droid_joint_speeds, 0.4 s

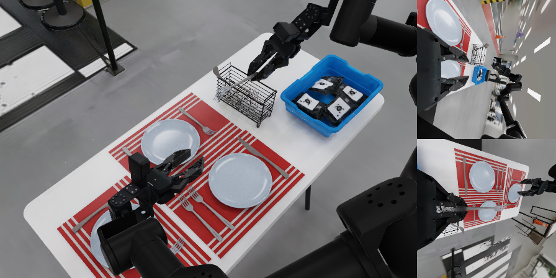R joints -51 -42 45 -108 -1 46 62, 553 -79 260, 32 55 -77, 94 -9 32, 13. L joints -49 59 -67 -67 66 -14 -76, 471 233 229, 9 -98 -17, -98 -12 16, 45. Camera 38 577 1059, 44 -40 -80, -68 -73 -1

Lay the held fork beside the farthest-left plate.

[0.49, 0.07, -0.33, -0.08, -0.21, -0.15, -0.24, 1.00, 0.14, -0.30, 0.08, 0.04, 0.30, -0.10, 0.08, 0.57]
